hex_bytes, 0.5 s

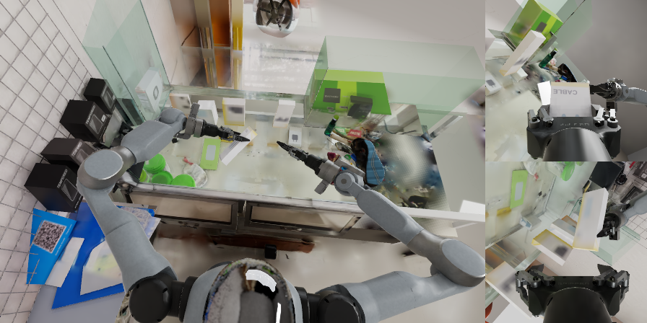R 167 864 508, -76 15 64, -46 -82 -35, 101. L 28 867 535, 96 28 -6, 16 -72 -68, 72. Camera 1038, 1 90 44, 100 -1 0

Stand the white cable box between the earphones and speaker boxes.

8FB9DB76356B84697C00090A9F297A66B9BA5D3B08
